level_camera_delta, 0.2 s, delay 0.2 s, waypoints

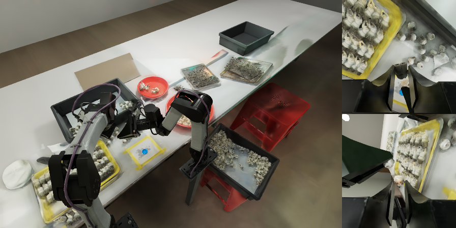R -246 716 478, -98 14 -12, 9 95 31, 17. L -305 691 472, -49 83 27, 28 -15 95, 23. Camera 837, 0 76 65, 100 0 0

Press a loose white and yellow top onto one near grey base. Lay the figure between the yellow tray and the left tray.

R484468506508501515483 L486485499505475508477
